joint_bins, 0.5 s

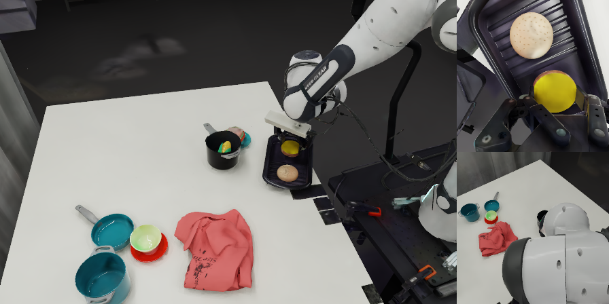R joints -18 20 -34 -138 28 153 70, 274 -405 41, 0 0 -100, 56 -83 0, 64. Camera 786 352 866, -26 -68 -69, -93 36 0

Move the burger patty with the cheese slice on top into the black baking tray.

122 137 136 130 138 133 121 69
